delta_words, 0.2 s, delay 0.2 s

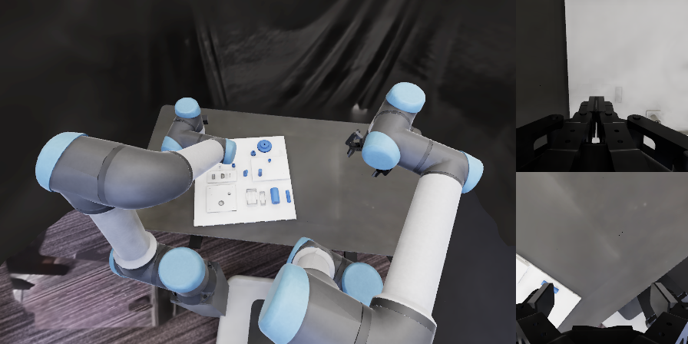R 326 774 459, -2 100 0, 67 1 -74, 85. L -212 1019 638, 0 100 1, 100 0 8, 1. Camera 1080, 1 87 48, 100 -1 0

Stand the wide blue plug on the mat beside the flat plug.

L right 24 near 13 tipaway 8 cw 17 tipright 6 open 34
